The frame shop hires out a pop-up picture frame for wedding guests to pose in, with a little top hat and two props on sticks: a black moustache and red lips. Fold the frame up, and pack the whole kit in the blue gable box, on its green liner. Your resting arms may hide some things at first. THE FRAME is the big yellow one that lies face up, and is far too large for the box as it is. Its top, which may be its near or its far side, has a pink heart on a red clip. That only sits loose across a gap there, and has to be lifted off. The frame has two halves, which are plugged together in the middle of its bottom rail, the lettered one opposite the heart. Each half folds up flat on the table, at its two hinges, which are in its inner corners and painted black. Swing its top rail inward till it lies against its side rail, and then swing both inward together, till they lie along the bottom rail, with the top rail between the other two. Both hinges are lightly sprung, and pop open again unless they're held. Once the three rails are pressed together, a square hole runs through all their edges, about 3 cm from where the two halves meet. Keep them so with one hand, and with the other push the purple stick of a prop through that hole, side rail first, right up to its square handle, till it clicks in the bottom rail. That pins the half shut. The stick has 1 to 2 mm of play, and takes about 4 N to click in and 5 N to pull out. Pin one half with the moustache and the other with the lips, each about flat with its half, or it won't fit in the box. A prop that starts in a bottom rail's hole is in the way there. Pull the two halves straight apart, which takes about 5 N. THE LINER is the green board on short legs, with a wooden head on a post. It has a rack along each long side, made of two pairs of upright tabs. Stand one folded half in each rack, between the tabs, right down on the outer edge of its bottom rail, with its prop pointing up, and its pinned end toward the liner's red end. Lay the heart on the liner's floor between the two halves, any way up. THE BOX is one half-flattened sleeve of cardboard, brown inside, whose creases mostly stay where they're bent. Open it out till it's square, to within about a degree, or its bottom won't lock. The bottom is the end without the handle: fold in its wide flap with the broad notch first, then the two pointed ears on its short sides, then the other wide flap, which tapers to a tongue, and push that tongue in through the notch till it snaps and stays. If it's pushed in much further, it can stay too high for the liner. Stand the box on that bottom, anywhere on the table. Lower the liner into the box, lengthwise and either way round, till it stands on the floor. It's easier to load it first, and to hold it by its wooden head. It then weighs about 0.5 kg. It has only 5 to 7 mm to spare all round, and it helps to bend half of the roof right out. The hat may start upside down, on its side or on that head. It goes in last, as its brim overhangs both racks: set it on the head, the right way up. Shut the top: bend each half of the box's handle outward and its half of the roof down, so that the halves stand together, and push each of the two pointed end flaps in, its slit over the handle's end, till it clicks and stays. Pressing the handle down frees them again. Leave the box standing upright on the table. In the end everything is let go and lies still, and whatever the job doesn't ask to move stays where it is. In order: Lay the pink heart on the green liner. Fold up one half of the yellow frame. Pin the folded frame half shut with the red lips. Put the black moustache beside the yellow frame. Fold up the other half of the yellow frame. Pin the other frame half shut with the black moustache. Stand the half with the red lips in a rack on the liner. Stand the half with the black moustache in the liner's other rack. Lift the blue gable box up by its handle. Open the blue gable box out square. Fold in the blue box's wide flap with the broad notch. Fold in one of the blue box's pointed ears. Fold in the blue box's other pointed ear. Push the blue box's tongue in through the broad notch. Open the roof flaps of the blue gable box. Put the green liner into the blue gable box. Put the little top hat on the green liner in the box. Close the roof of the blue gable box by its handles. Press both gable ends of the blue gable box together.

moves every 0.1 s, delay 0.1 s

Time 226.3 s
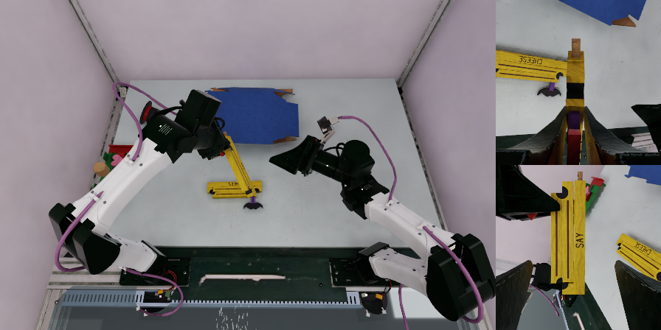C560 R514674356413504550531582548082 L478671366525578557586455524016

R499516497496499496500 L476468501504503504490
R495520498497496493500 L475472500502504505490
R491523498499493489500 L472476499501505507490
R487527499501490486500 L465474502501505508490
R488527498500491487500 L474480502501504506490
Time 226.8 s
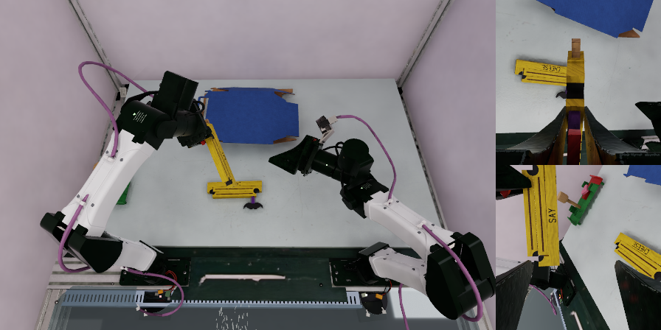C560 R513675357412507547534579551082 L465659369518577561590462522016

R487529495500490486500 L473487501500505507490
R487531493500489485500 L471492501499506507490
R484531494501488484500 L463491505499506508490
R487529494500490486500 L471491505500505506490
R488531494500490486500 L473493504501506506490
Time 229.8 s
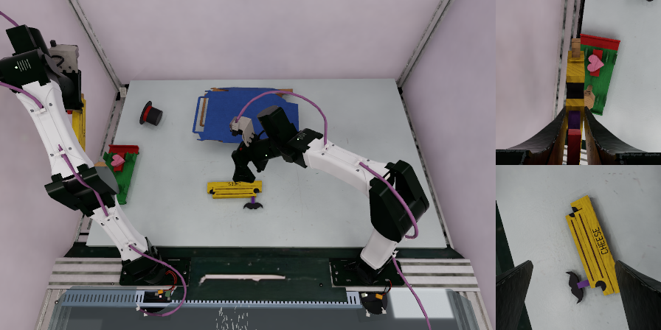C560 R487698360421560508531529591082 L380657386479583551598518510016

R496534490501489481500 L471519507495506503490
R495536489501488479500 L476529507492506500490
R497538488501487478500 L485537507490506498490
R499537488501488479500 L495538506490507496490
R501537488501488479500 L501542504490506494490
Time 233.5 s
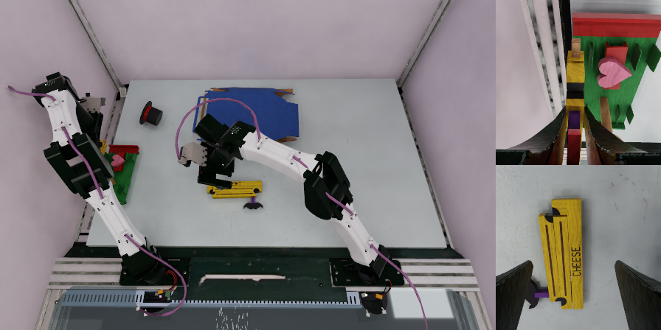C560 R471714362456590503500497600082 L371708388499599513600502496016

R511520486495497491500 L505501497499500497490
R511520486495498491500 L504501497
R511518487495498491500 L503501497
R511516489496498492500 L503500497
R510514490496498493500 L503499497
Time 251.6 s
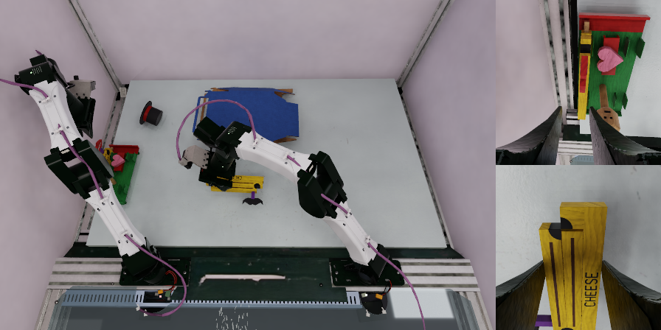C560 R474718359462592494510511599055 L372693389497598520600504496027

R500460505488517512490 L521489488502513501518
R499455506488519513490 L527484490506520502518
R500451508486521515490 L534489492509525503514
R499446508486522516490 L536495497510528503500
R499443510486523517490 L538502501511530502500
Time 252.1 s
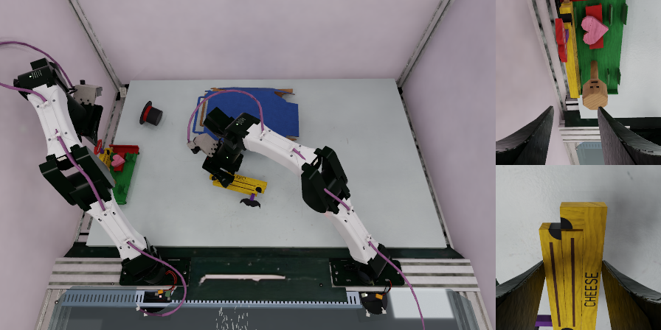C560 R476717362456589489531527591055 L380685379497597524598508480045

R499439511487523518490 L536504503512530502500
R498437511488523519490 L535506503512530502500
R499436510488523520490 L536505503512530502500
R500439509488522519490 L537504503512530502500
R501442509487522519490 L538504503511530502500
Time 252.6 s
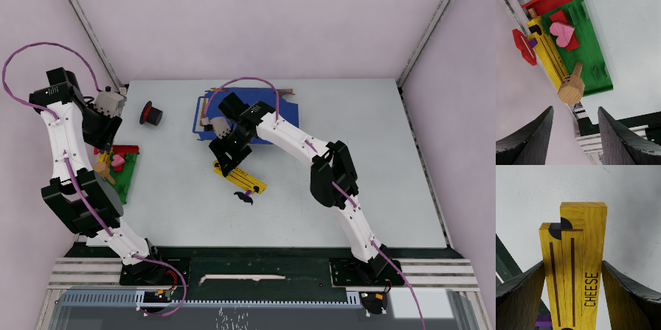C560 R479709367444582490552544573055 L393682373501593536586517452045

R500444510487522518490 L538505501511530501500
R500445510487522518490 L540506501510531501500
R499445508489520518490 L540506499510530501500
R499445507491517517490 L541506499510530501500
R498447505493513516490 L541506499510530500500
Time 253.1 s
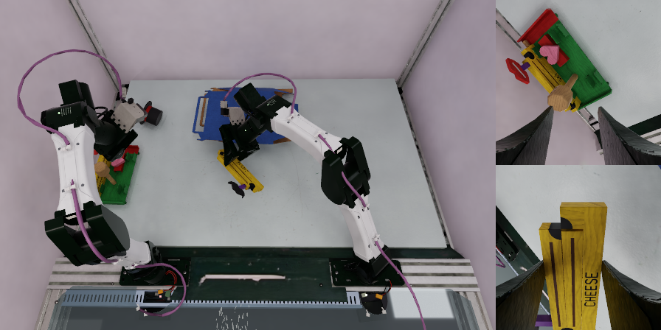C560 R482704372435576494565559548055 L406679367510589546566528431045

R496449504496510515490 L542506499509530500500
R496453500498506514490 L542506499509530500500
R497456498499504512490 L542506498509531501500
R498457498501502511490 L542507496509530501500
R498457499502501511490 L543506496509530501500
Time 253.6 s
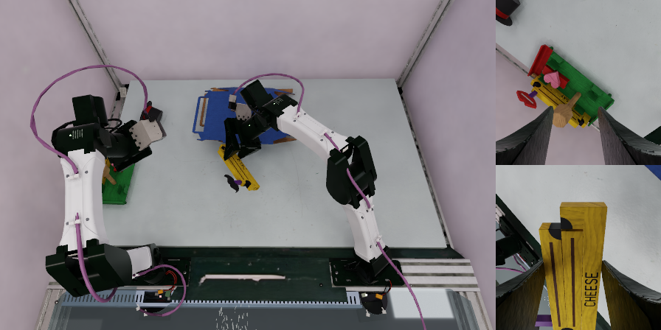C560 R481702374431573496566565538055 L419677362521583552541541418045

R498458499503500510490 L543506496508530500500
R499458498503500510490 L544505496508530500500
R499459498503500510490 L543506496507530500500
R499459498503500510490 L544507494507530501500
R499459498504499510490 L544506494507530501500
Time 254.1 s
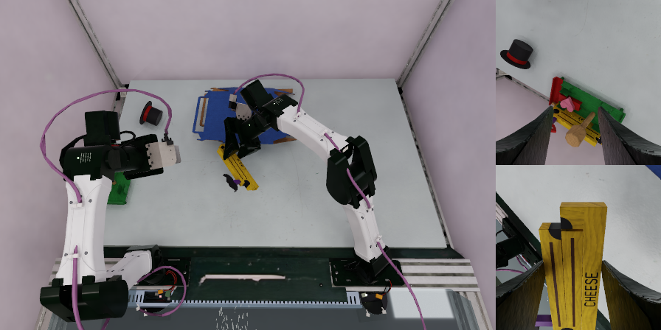C560 R481702374431572497566565537055 L433674356534577553512553416045

R499459498504499510490 L544507493507529501500
R499458499504499510490 L544506494507529501500
R499459498504499510490 L544506493507529501500
R499458498504499510490 L544505494507529501500
R499459498504499510490 L544505493507529501500
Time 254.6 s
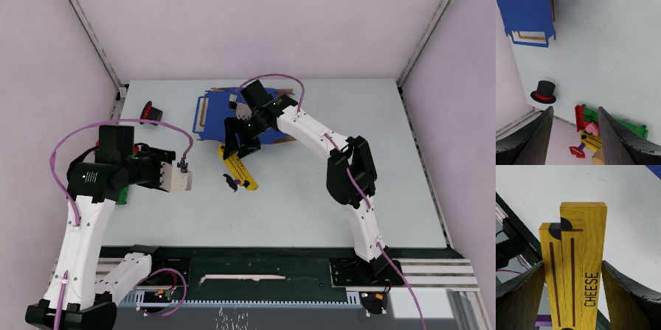C560 R481702374431572497566565537055 L446672349548573549483562424045

R499459498504499510490 L544505493507528501500
R499458498504499510490 L545506493507528502500
R499459498504499510490 L545505493507528502500
R500459498504499510490 L545505493507528503500
R500458498504499510490 L544507494507527503500
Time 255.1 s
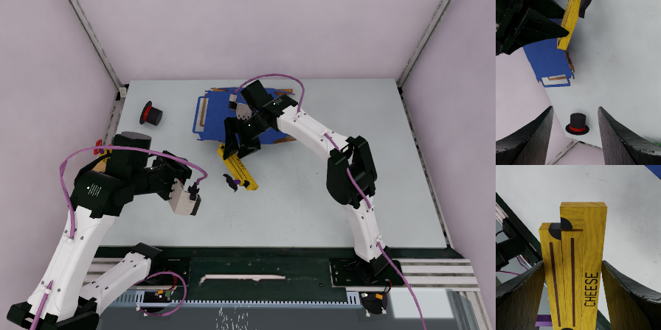C560 R481702374431572497566565537055 L460669343560569539458569442045

R499458498503499510490 L542508496507525503500
R499458498504499510490 L533510500505519503500
R499459498504499510490 L529513504505515503500
R499459498504499510490 L527515507504513503500
R499459499504499510490 L527517507503512503500
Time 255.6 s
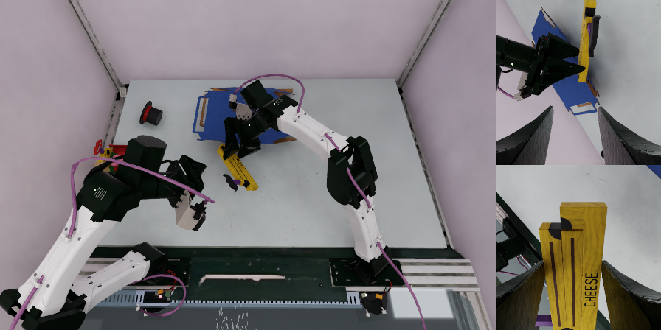C560 R481702374431572497566565537055 L469669339567567531445573459045

R499459499504499509490 L523515508501510503500
R499459499503499509490 L520517510500506503500
R499458498504499509490 L518519511499504503500
R500458499504499510490 L518520511499503502500
R499458499503499509490 L518521510498503502500
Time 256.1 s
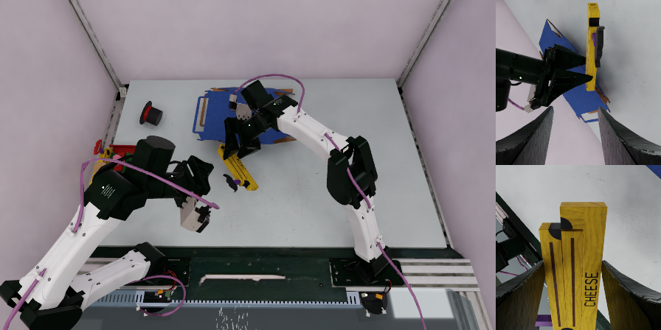C560 R481702374431572497566565537055 L473670339568567529442574465045

R500458499504499509490 L517520510497502502500
R499459498504499509490 L517519510497502502500
R499459499504499509490 L516520510497501502500
R500459499504499509490 L514519509497501501500
R500458499504499510490 L512519508496501501500
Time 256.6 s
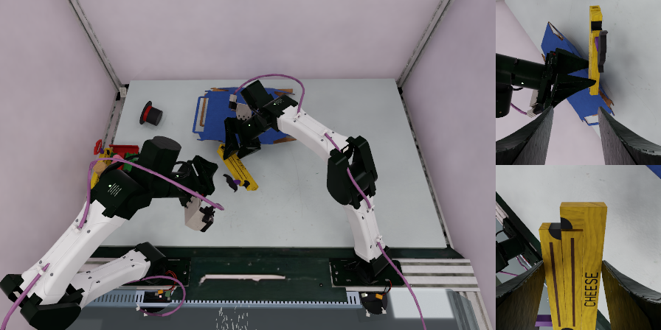C560 R481702374431572497566565537055 L475671340568567529441574467045

R500458499504499509490 L511517508496501501500
R499459499504499509490 L512516506496501501500
R499459498503499509490 L512517506496502502500
R499458499504499510490 L512517506496502502500
R500458499504499510490 L511517506496501502500
R499459499504499509490 L511516505496501502500
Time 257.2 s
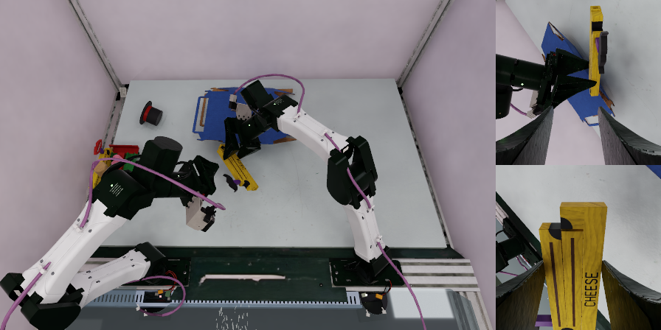C560 R481702374431572497566565537055 L475671341568567529441574467045

R499459498504499509490 L511516505496501501500
R499459498504499509490 L510516506496501501500
R500459499503499509490 L510516506496501501500
R500459499503499509490 L511516505496502501500
R500458499504499509490 L512516504496502501500
R499459499504499509490 L512516504496502501500
R500500500500500500490 L500500500500500500500
L500500500
hold
R500496500 L504504502
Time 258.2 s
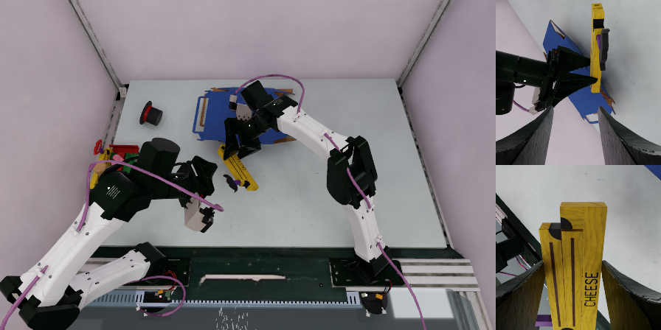C560 R481703374432573497567565536055 L474669339569565531443576469045

R499492500 L507508505497501502500
R499491500 L508508506497501502500
R499491500 L507507505
R499491500 L506505504
R498480500502499505490 L506505504
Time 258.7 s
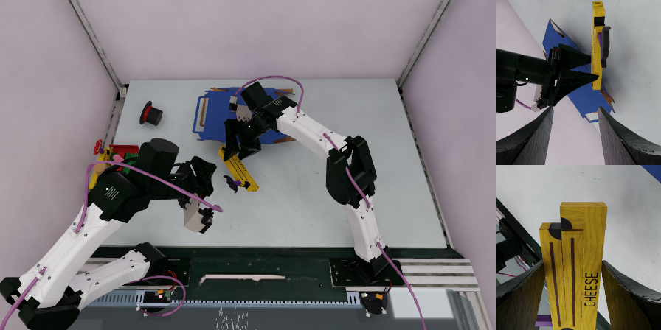C560 R481704374432573497567565536055 L474670340568567531442575468045

R497459500504499509490 L506504503
R497448499505499511490 L506504503
R497449499505499511490 L506504503
R497450499505499511490 L506504503
R497451499505499511490 L506504503
R497454500504499510490 L506504503
R497457500504499510490 L505502503
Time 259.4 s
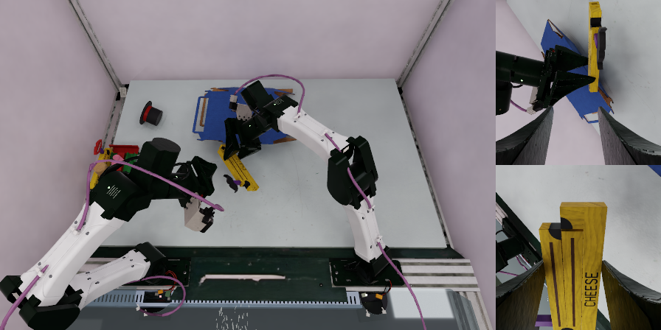C560 R481701373431572497566565537055 L474672340567568530441573466045

R497458500504499509490 L503499502
R498458501504499509490 L502498502
R498458501504499509490 L503498501
R498458501504499509490 L503498501
R498459500504499509490 L503498501
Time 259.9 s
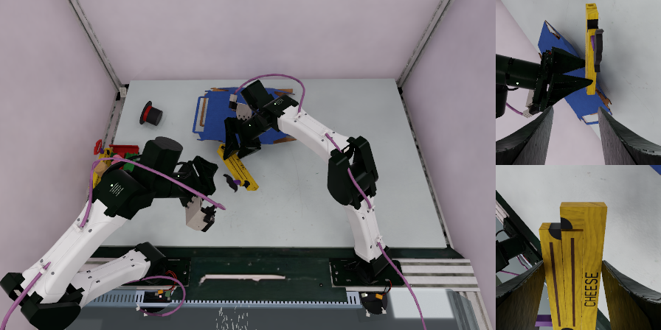C560 R481701373430572497566566537055 L474672341567568530441573466045

R498460500504499509490 L502498502
R498463499504499508490 L503498501
R498467499503499507490 L503498501
R498471500503500506490 L503498501
R499472500503500506490 L502498502
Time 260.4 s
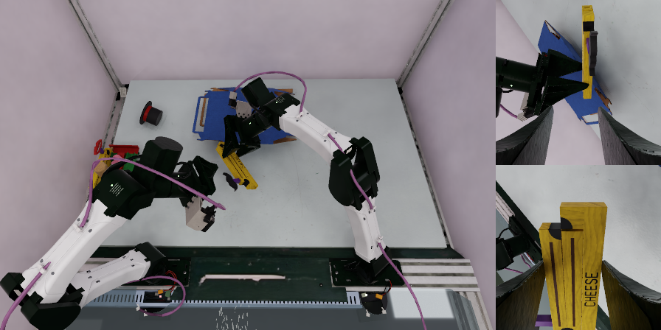C560 R480697373428570497564567538055 L474672341567568530441573466045

R499474499502500506490 L503498501
R499474500502500505490 L503498501
R499474499502500505490 L503498501
R499474499503500505490 L503498501
R499475500503500506490 L503498501
R500475500503500505490 L503498501
R500475500503500505490 L502498502
R499475500503500505490 L502498502
R500475500503500505490 L503498501
R500475500502500505490 L503498501
R500475501503500505490 L503498501
R500475500503500505490 L503498501
R499475500503500505490 L503498501
R500475500503500505490 L503498501
R500475500503500505490 L502498501
R500475501503500505490 L503498501
R500500500500500500490 L503498501
L503498501
L503498501
L503498501
L503498501
L503498501
L502498502
L502498502
L502498502
L503498501
L503498501
L503498501
L503498501
L503498501
L502499501
hold
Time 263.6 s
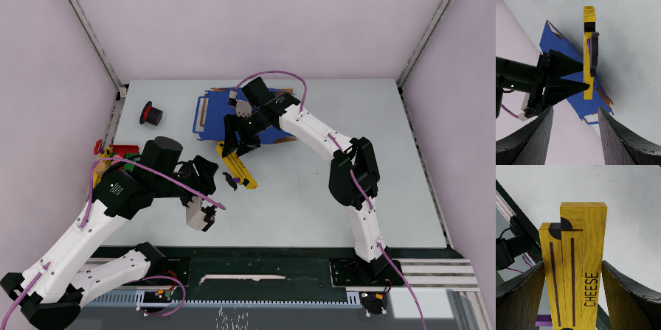C560 R480697373428570497564567538055 L475671341567568530441574467045

hold
R500493500501500502490
R500481500502500504490
R499474500503500506490
R499475499503499505490
R498475499502499505490
R498477499502499505490
R498479498502499505490
R498482498502499504490
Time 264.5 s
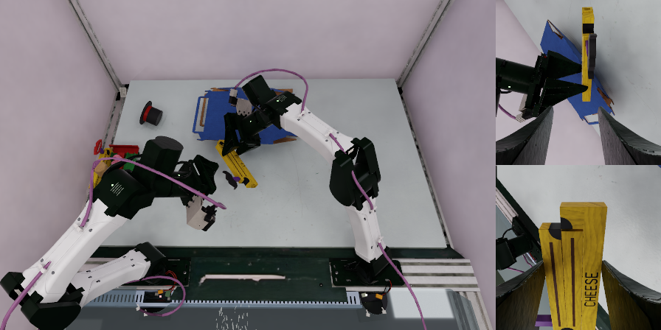C560 R480695373428569498563568538055 L475671341567567530441574467045

R498482498502499504490
R498482498502499504490
R498482498502499504490
R498482498502499504490
R498482498502499504490
R498483498502499504490
R498485499502500503490
R499490499
R499496500
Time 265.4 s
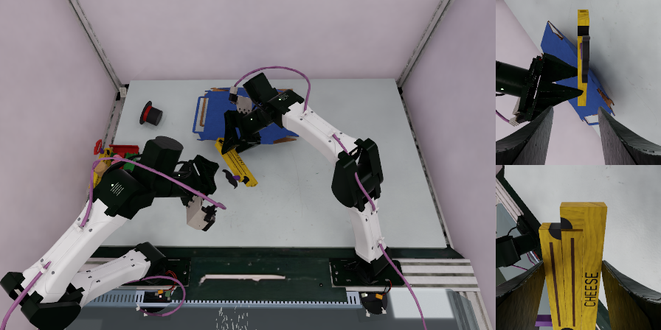C560 R480691373426567498561569540055 L475671341568567530441574467045

hold
hold
hold
hold
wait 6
L503504501499500500500
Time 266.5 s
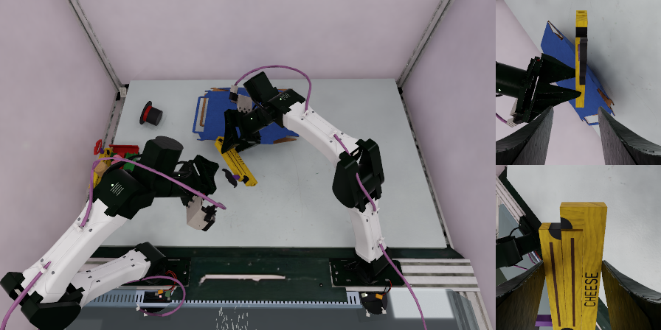C560 R480691373425566499561569540055 L475671341568567530441574467045

L508512503497501501500
L510516505496502501500
L508515504496501501500
L504512501497500501500
L501508498
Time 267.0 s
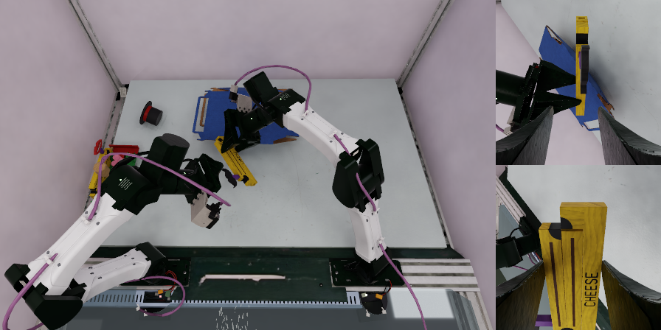C560 R480691373425566499561569540055 L478673343568568527440573466045

L499508498
L499508499
L498508499
L498508499
L498508499
L498509498
L498509498
L498508498
L498506499
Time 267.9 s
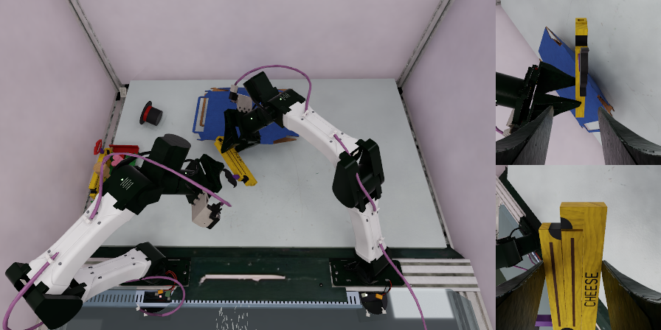C560 R480691373425566499561569540055 L478674343568569527440573466045

L498505499
L499504499
L499503499
L499503499
L499503500
L498503500
L498503500
L498503499
L499503499
L499503499
L499503499
L499503499
L507513503
L515523507500499499500
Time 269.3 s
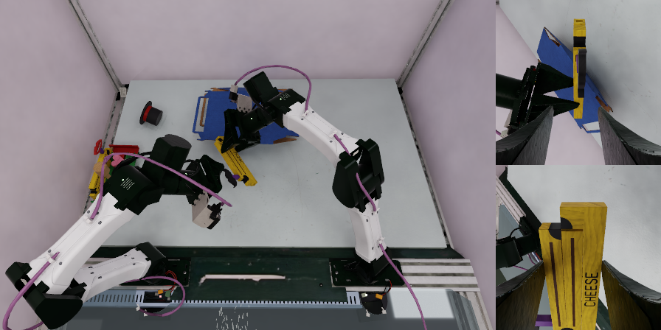C560 R480691373425566499561569540055 L478675342568569527440572466045

L521529511501499499500
L521527515502498499500
L518517519504497499500
L511507516505496498500
L508505515505496499500
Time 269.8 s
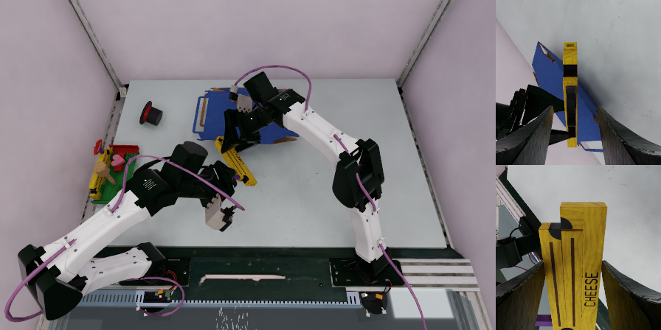C560 R480691373425566499561569540055 L486685345569568524440572466045

L506506512504496499500
L506508512503497500500
L505510511502497501500
L502507509502497501500
L502507508502497501500
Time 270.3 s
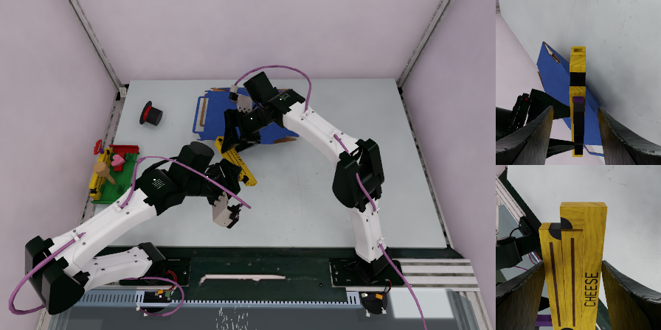C560 R480691373425566499561569540055 L489687347570567526441574468045

L502507507502497501500
L502509508501497501500
L501509507501497501500
L500507507501497501500
L499505505501497501500
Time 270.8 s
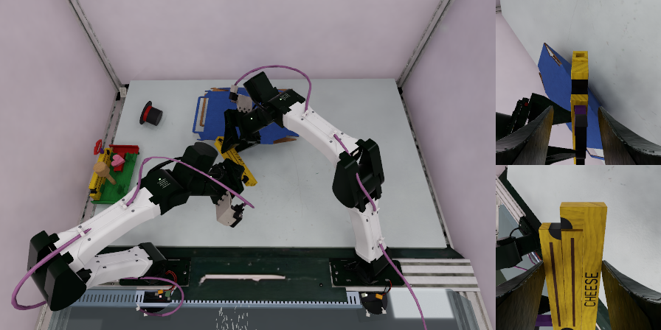C560 R480691373425566499561569540055 L491688348570566527442575468045

L498504505501497501500
L498504504501497502500
L497505504501497502500
L497505504500497502500
L496505504500497502500
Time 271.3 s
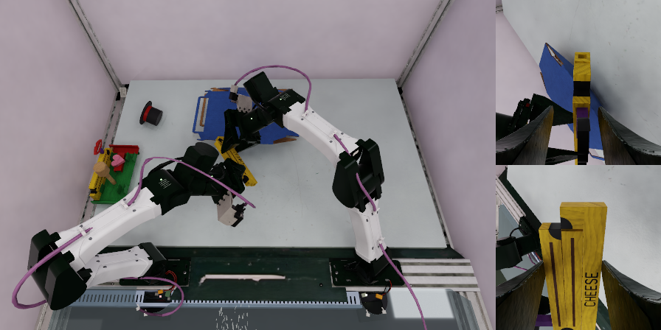C560 R480691373425566499561569540055 L491688349571565527442575469045

L496505504500497502500
L496505503500497502500
L496505503500497502500
L496505503500497502500
L496504503501497502500
L496504503501497502500
L497504503
L497503503
L498503503
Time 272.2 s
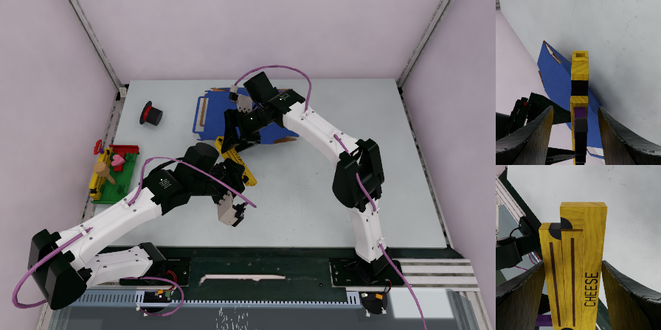C560 R480691373425566499561569540055 L491689349570566528442575468045

L498503502
L498503502
L497503502
L497503502
L498503502
L498503502
L498503502
L497503502
L497503502500499501460
L498503502500499501460
L499503501500499501466
L501500501501500500484
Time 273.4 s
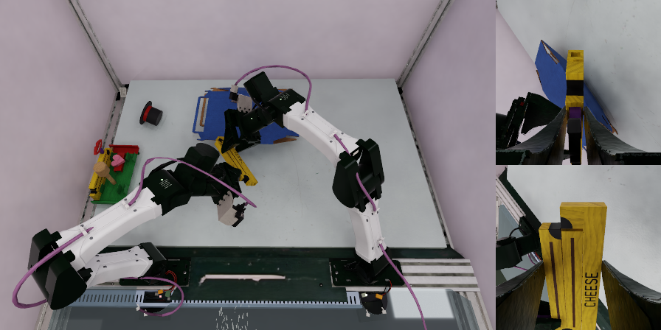C560 R480691373425566499561569540055 L491689349569567528442574467016

L500500501501500500484
L499500502501500500484
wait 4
R500500501500500500529
R500500501500500500529
R500500500499500501527
R499500500 L501496501
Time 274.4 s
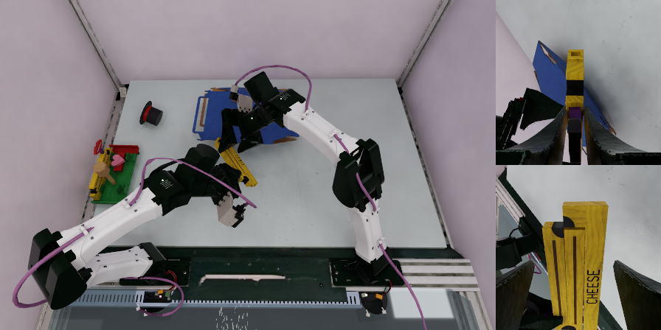C560 R480691373425566499561569540082 L490691349568568528441573466016

L502493502
L502493502
L502493502
L502493502
L502493502
R507492504 L502493502
